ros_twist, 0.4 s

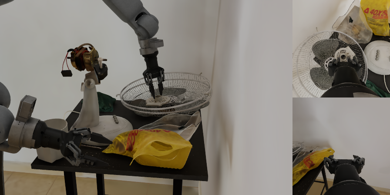R 536 -222 181, 95 13 -28, 14 -99 1, 102. L 592 378 103, 20 -12 -97, -78 -62 -8, 33. Camera 724 -907 618, -13 92 -38, 99 14 0

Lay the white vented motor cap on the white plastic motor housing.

right_twist: {linear: {x: 0.000, y: 0.000, z: 0.000}, angular: {x: 0.00, y: 0.00, z: 0.00}}
right_gripper: {position: 0.102}
left_twist: {linear: {x: -0.010, y: -0.020, z: 0.054}, angular: {x: 0.00, y: 0.00, z: 0.00}}
left_gripper: {position: 0.000}
